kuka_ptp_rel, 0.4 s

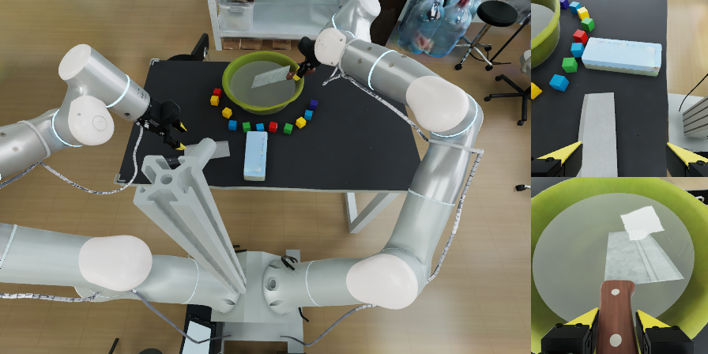R joints 19 -53 -9 72 -12 35 -54, 804 -156 143, 8 56 -83, 97 -25 -7, 27. L joints 9 1 -5 128 26 39 71, 442 253 190, 7 -47 -88, -99 -14 0, 69. Camera -100 -32 959, 46 0 -89, 2 -100 1

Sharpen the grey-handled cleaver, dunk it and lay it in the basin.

R: PTP_REL {A1 -1.49, A2 -2.03, A3 0.40, A4 -0.21, A5 0.16, A6 2.04, A7 -1.25}
R: GRIP(16.0)
L: GRIP(69.3)
